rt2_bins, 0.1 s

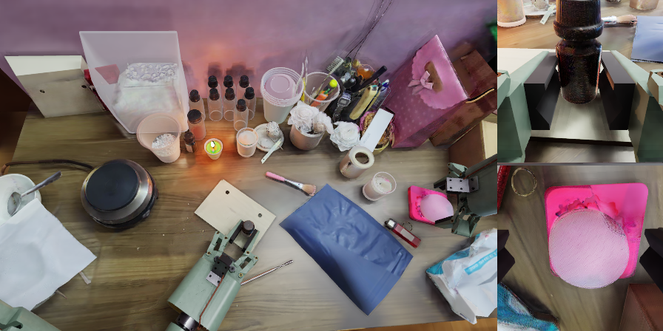R 422 -458 57, 2 3 -100, 96 -29 2, 75. L 385 -32 28, 80 -55 -26, -57 -82 0, 25. Camera 268 0 626, 42 -7 -91, -5 -100 5

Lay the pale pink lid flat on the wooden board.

0 129 128 126 127 128 134 0 128 128 128 128 128 128 205
